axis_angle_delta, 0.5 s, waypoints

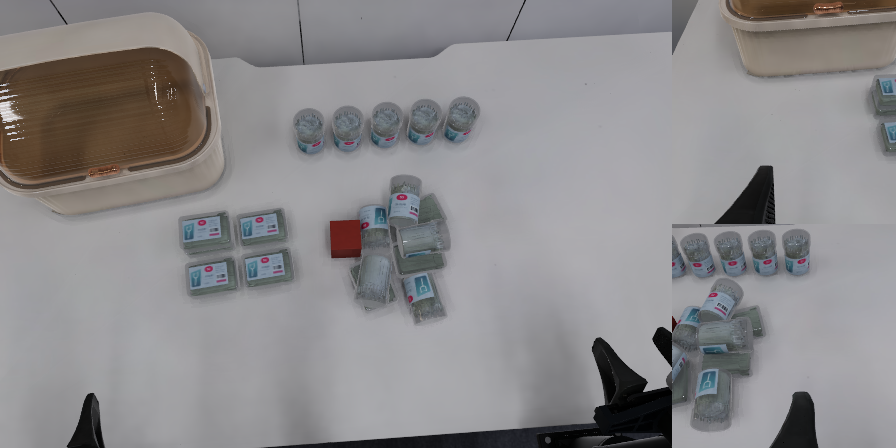R 128 -297 268, 84 10 -53, 7 -99 -7, 67. L 111 325 286, 85 9 -53, 8 -100 -3, 99. Camera 85 28 845, 34 -3 -94, -9 -100 0

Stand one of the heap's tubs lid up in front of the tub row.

right position: 10.0 7.7 -11.7; rotation: 0.24 0.40 0.88 10.8; gripper: 6.5
